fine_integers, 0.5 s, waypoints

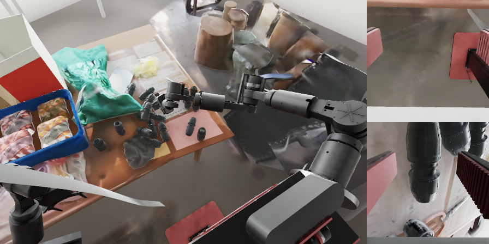R 709 -72 71, 63 -8 -77, 77 8 63, 59. L 364 469 168, -1 -1 -100, 1 -100 1, 86. Camera 27 175 1036, 44 -27 -85, -50 -87 2
70926,-7185,7109,17377,18369,5410,5853,36366,46908,16784,31335,223,-211,8560

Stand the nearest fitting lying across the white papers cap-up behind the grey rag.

73361,-7318,3865,17436,18359,5403,6096,36376,46922,16775,31349,226,-207,8560
